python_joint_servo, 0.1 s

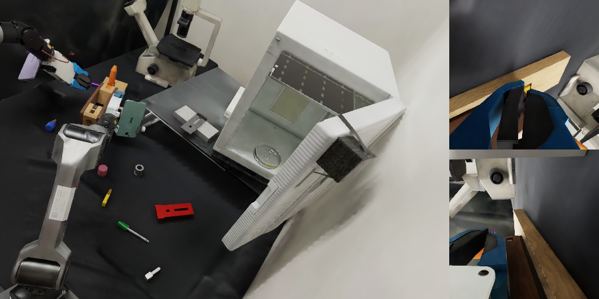R joints 34 135 -84 5 -32 -135, 614 101 78, 85 45 -25, -24 -9 -97, 0. L joints 2 111 -86 -9 35 29, 568 216 66, 66 -11 -74, 70 45 56, 0. Camera -174 -509 867, 74 13 -66, 47 -80 37
right.servo_j([0.585, 2.354, -1.472, 0.095, -0.563, -2.355])
right.gripper.move(0.000)
left.servo_j([0.031, 1.930, -1.503, -0.155, 0.616, 0.501])
left.gripper.move(0.000)

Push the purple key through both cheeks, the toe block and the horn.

right.servo_j([0.585, 2.354, -1.470, 0.087, -0.562, -2.350])
left.servo_j([0.025, 1.937, -1.508, -0.179, 0.605, 0.506])
